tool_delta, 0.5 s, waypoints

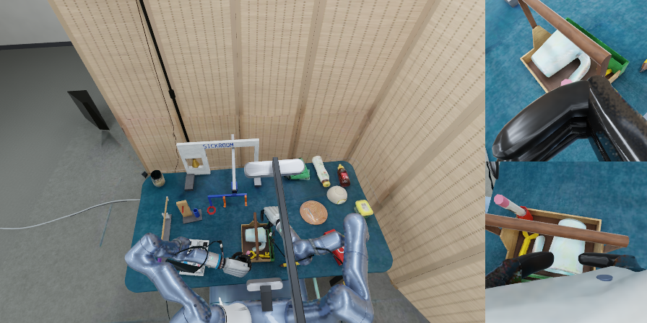R 67 1063 448, -57 82 -11, -19 0 98, 25, tips -6 96 115, -22 115 143, -25 79 89, -39 79 74, -58 82 68. L -22 1108 307, 30 73 62, 78 18 -59, 36, tips 4 93 124, 24 122 145, 24 77 86, 39 75 74, 56 75 66. Camera 1249, -2 79 62, 100 3 0

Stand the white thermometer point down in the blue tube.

R500500500500500500507t500500500i500500500 L499502539500500500497t500500500
